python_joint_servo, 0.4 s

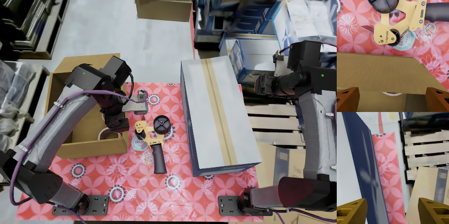R joints -6 90 100 -71 0 0, 364 -350 272, 48 -6 -87, -12 -99 0, 47. L joints -29 97 101 -88 7 50, 271 140 216, 3 -16 -99, -98 -19 0, 62. Camera -7 2 850, 43 -2 -90, 0 -100 2
right.servo_j([-0.106, 1.573, 1.753, -1.243, 0.006, 0.006])
right.gripper.move(0.047)
left.servo_j([-0.498, 1.694, 1.765, -1.535, 0.131, 0.874])
left.gripper.move(0.062)

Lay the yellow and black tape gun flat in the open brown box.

left.servo_j([-0.702, 1.758, 1.817, -1.530, 0.024, 0.752])
